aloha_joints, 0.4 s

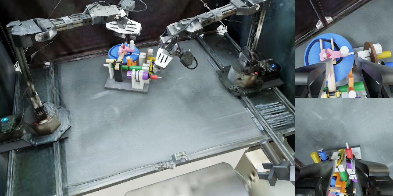R joints 0 7 6 -17 73 -135, 60 -61 162, 28 7 -96, -75 64 -18, 28. L joints 21 8 0 24 55 -43, 238 34 215, 47 -33 -82, -58 -82 0, 40. Camera -712 228 864, 64 -19 -74, -29 -96 0
[0.367, 0.132, -0.001, 0.411, 0.954, -0.758, 0.66, -0.002, 0.122, 0.102, -0.296, 1.281, -2.364, 0.46]

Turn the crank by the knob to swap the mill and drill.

[0.367, 0.132, -0.001, 0.411, 0.954, -0.758, 0.67, 0.006, 0.021, 0.151, -0.254, 1.304, -2.070, 0.47]
